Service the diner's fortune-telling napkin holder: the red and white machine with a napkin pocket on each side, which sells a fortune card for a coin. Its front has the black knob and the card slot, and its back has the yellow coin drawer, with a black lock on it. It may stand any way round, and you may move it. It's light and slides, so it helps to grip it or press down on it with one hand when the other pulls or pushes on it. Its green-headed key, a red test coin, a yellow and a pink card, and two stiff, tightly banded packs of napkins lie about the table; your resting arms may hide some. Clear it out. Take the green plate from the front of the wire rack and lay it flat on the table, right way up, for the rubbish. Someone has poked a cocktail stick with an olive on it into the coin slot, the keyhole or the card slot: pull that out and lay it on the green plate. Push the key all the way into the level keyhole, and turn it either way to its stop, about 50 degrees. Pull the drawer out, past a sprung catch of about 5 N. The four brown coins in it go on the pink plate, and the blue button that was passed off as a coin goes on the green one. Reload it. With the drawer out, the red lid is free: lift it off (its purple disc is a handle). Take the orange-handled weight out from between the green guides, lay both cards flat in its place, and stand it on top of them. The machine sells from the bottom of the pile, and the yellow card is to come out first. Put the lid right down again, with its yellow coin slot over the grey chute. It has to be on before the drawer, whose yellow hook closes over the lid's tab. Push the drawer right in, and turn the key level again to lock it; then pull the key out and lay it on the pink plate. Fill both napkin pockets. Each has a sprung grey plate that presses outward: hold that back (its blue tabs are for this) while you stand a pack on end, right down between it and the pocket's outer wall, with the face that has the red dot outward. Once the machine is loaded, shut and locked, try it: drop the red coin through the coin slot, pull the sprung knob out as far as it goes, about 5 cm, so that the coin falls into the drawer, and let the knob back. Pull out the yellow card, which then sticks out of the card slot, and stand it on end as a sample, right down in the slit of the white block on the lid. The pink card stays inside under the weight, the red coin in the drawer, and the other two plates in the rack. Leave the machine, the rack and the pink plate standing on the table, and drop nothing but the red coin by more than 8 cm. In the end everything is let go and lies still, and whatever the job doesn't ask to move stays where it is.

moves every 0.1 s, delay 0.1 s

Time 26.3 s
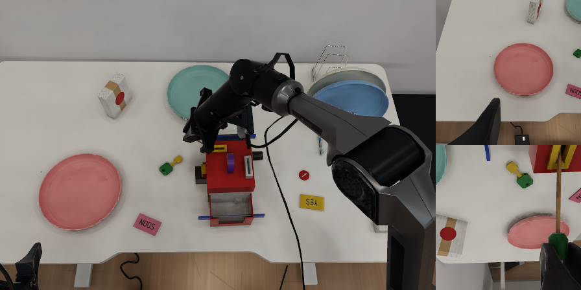C564 R487669339445584495503496400014 L421638274496566575600502503100

R499492498
R499493499
R500495499500500500490
R501498500
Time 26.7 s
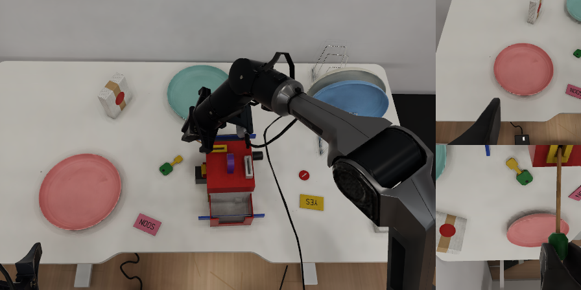C564 R486667339445583495503497400014 L421638274496566575600502503100

R501499500500500500504
hold
hold
hold
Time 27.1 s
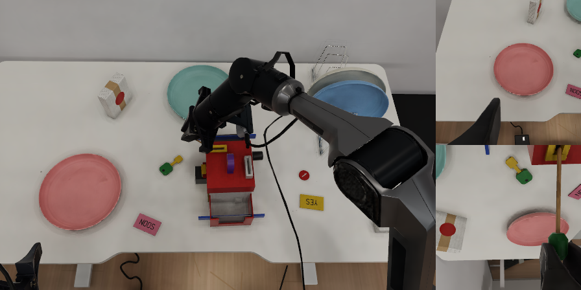C564 R486667339445583495503496400014 L421638274496566575600502503100

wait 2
R499492502501499499500
R497482503502498498500
R498489510506492495500
R500501515510487492490
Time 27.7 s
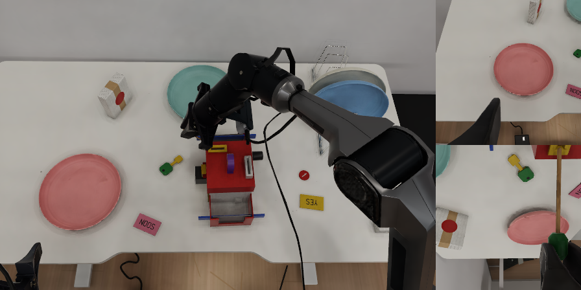C564 R486663340446584496505498400014 L421638274496566575600502503100

R503514518512484490490
R505524518512483488504
R506526519512482488500
R505524519513482489500
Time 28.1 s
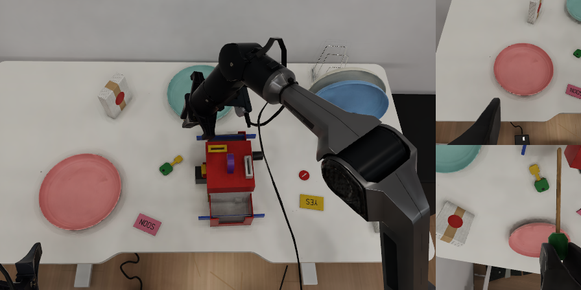C564 R487665346454589500521511403014 L421638274496566575600502503100

R505522520513481489490
R505522520513481489490
R504522521513481488504
R505523521513482488500
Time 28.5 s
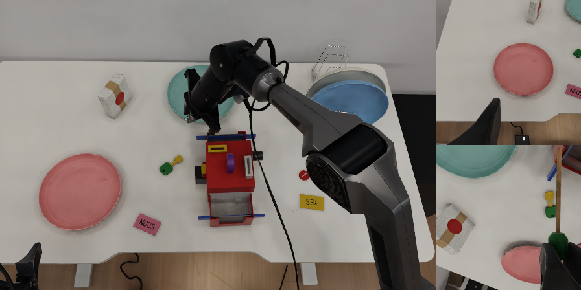C564 R488671354464593506544522413014 L421638274496566575600502503100

R504522520514482488490
R505522520514482488490
R504521521514481489504
R503520524514481489500
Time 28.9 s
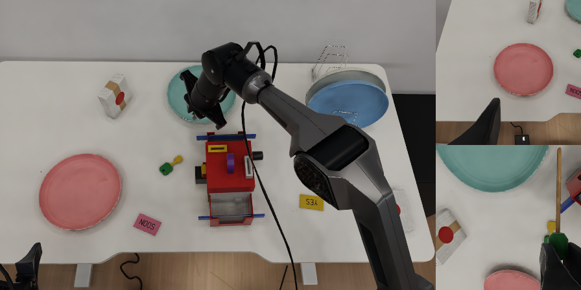C564 R490677360474596512563526427014 L421638274496566575600502503100

R502520525515481490490
R502520525515482489490
R502520525515482490504
R501519525515481490500
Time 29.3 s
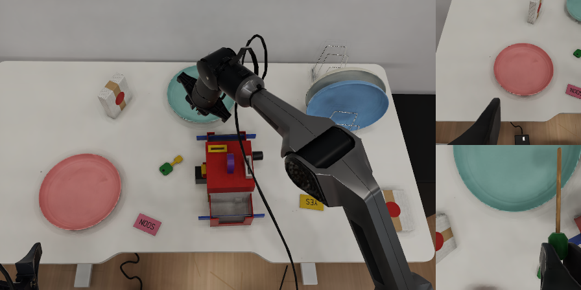C564 R492683367481596522578528445014 L421638274496566575600502503100

R501519525515481490490
R501519525515481489490
R502518526516481489504
R503518527516481489500
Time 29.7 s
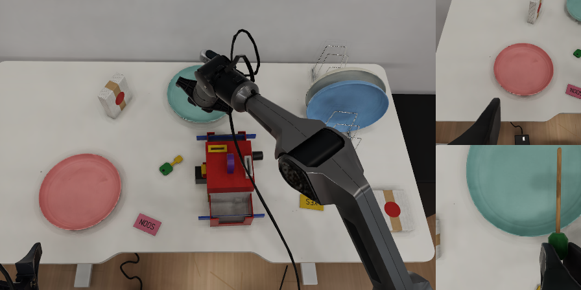C564 R493687373486594531589526463014 L421638274496566575600502503100

R503518526516481490490
R503519525515481489490
R504521524514481489504
R505522524514482489500
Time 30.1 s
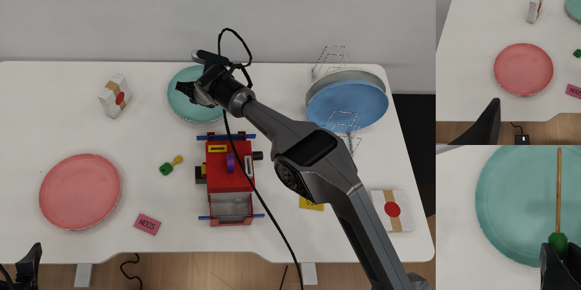C564 R493692380487589544597521486014 L421638274496566575600502503100

R506521525514482489490
R506520525515482489490
R506521524514482489504
R505521523514482489500
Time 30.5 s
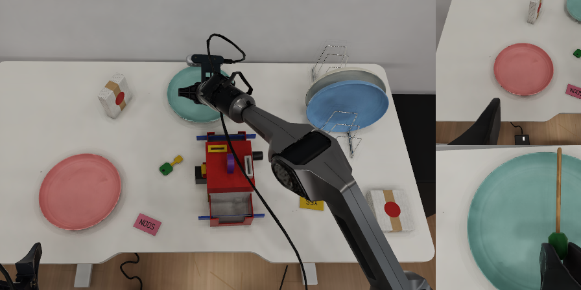C564 R494697387487583554599511508014 L421638274496566575600502503100

R504525517510486491490
R502525512507491494490
R501522508504494497504
R500517507503496499500
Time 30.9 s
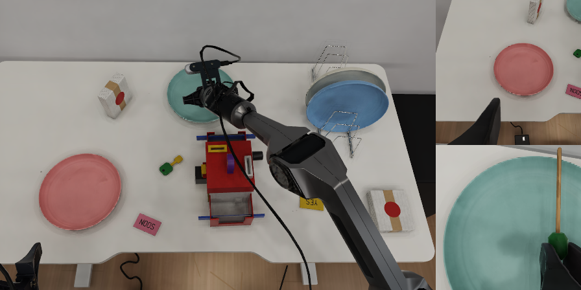C564 R496705391486579560598500522014 L421638274496566575600502503100

R499514506503497500490
R500512505503498500490
R500511504502498500504
R499511503
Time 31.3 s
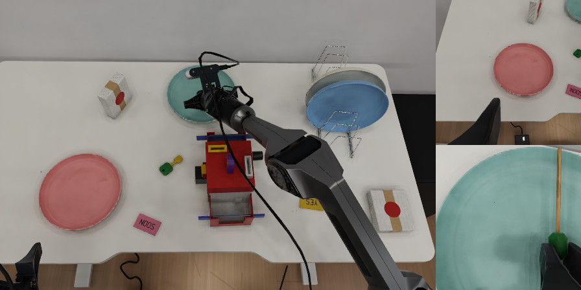C564 R496709392486578561597499524014 L421638274496566575600502503100

R499511503501499501490
R500510503
R500508503501499501504
R500505504
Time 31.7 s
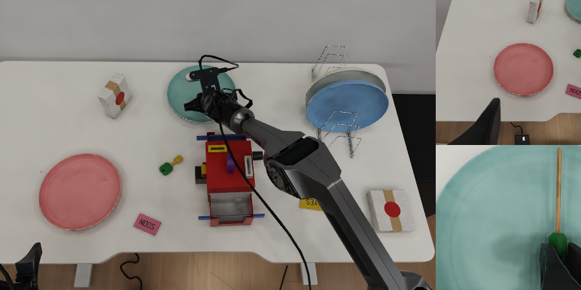C564 R495712392486578561597499524014 L421638274496566575600502503100

R500503504501499501490
R500502503
R500503503501500501504
R500503502
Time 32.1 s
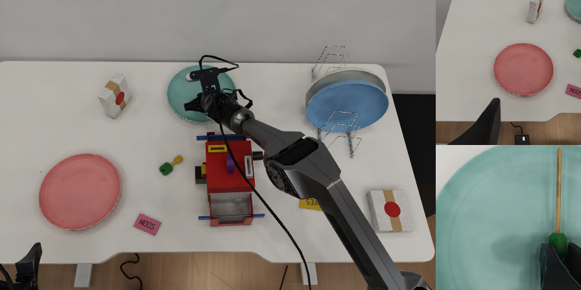C564 R495712393485578561597499524014 L421638274496566575600502503100

R500503502501500500490
R500502501
R500501501501499500504
hold
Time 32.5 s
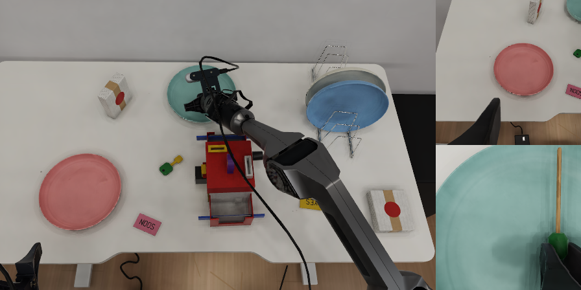C564 R495713393485577562597499525014 L421638274496566575600502503100

R500500500500500500490
hold
R501501499499500500504
R501501499499500500523
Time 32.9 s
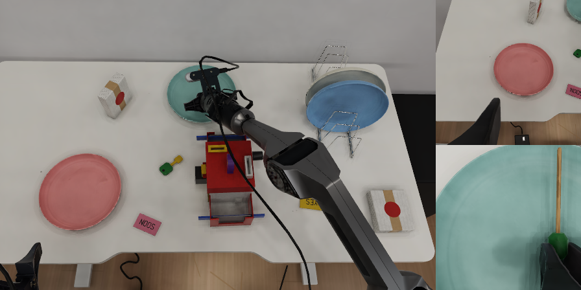C564 R495712393484577562597500525014 L421638274496566575600502503100

R501501499499500500523
R501501499500500500514
hold
hold
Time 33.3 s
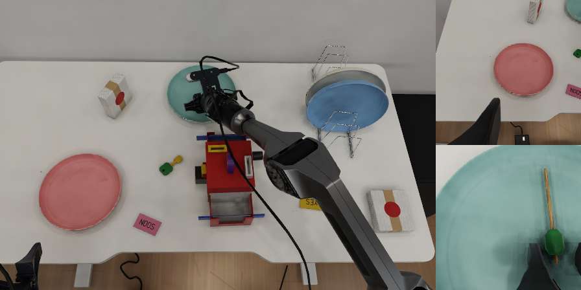C564 R495713393484577562597500525036 L421638274496566575600502503100

hold
R499498501
R499498501
hold
R500480496
R500461492
R500446490
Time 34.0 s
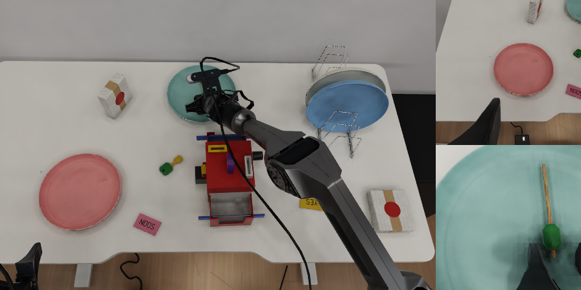C564 R496711392485578561597499525036 L421638274496566575600502503100

R499437491501500501500
R501437485499501500500
R503440479496501499500
R505444473494501499509
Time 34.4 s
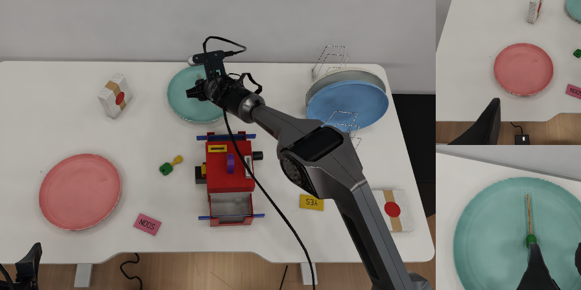C564 R498688389485577562597500523036 L421638274496566575600502503100

R506446470493501499509
R508454463492502499500
R510463458491503499500
R511478454491503499500
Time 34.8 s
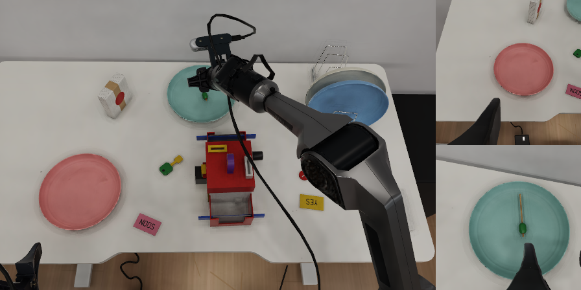C564 R501672381487580558598501521044 L421638274496566575600502503100

R511489453490503499500
R510495458491503499500
R510499458491503499500
R510500456491504499500
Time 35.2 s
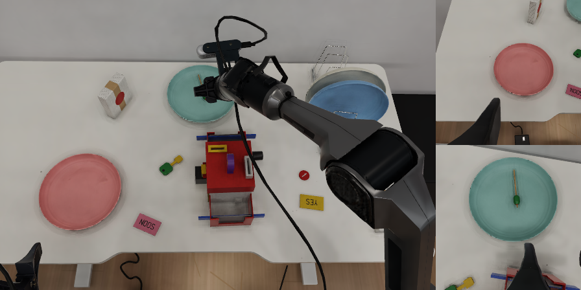C564 R506667368490585551598500518044 L421638274496566575600502503100

R511501454490504499500
R512502453490504500500
R512502453490504500500
R512502453490504499500
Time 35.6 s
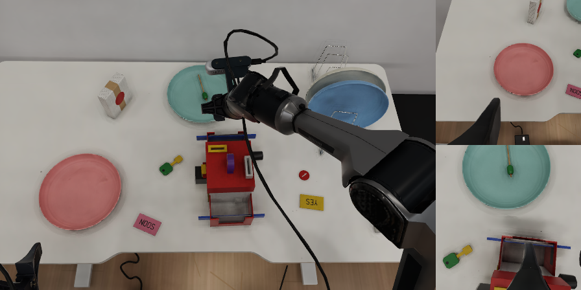C564 R511667354493590544599501514044 L421638274496566575600502503100

R507501468493503499500
R507502468493503499500
R509503463492504499500
R511504458491504499500
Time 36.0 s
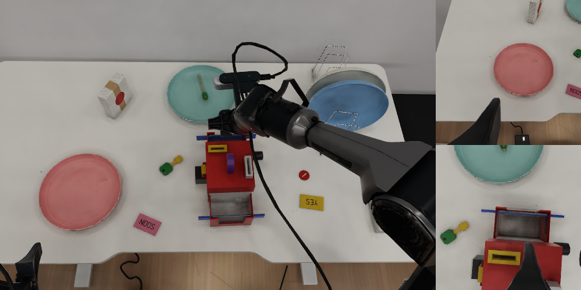C564 R515667343496593538599500511044 L421638274496566575600502503100

R508503467493503499500
R506504472494502499500
R505506475494502499500
R505507476494502499500
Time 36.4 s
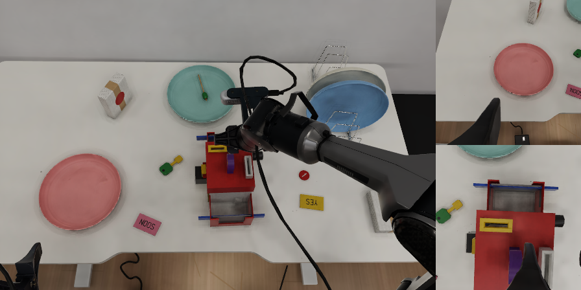C564 R518668334498595532600500508044 L421638274496566575600502503100

R504507479495502499500
R503505482496502499500
R502504484496501499500
R502503485496501500500
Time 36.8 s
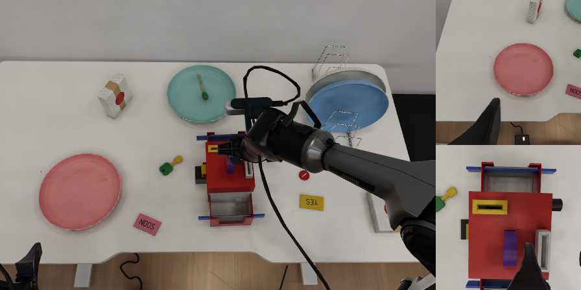C564 R520670329499596529600499506044 L421638274496566575600502503100

R502503486496501500500
R502504486497501499500
R502504487497501499500
R500503489
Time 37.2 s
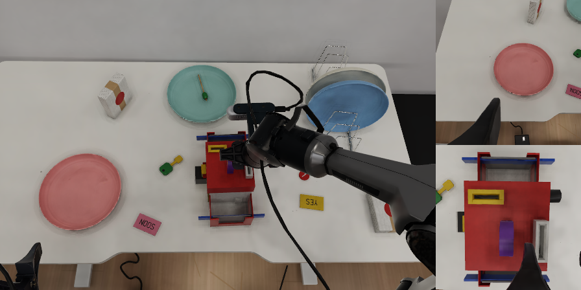C564 R521671326499596527600499505044 L421638274496566575600502503100

R500501493
R499500494
R499500495
R499501495
R499501495
R500501496
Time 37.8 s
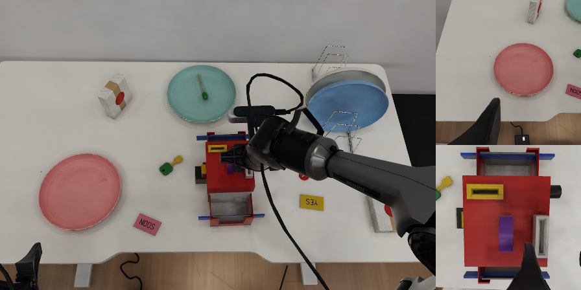C564 R521671325499597526600499505044 L421638274496566575600502503100

R500500497
R500500498
hold
hold
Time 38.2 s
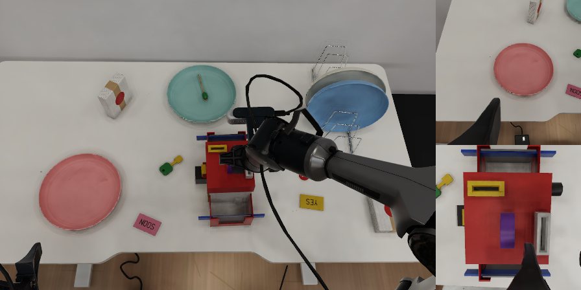C564 R521671324500597525600499505044 L421638274496566575600502503100

hold
hold
R500508503 L504510511497504501460
R500517505 L508519521494508502460
R501524507500502500500 L512526530491512503462
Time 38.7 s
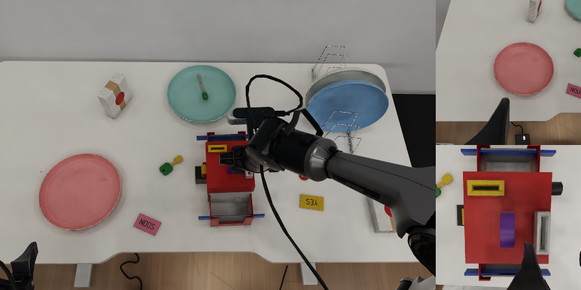C564 R521672324500597525600499505044 L421641277497569573600503501066

R500525508 L514527534492513503481
R501521508 L515526536492513503493
R502518508 L515525536493512503500
R502513507 L511516526496509502500
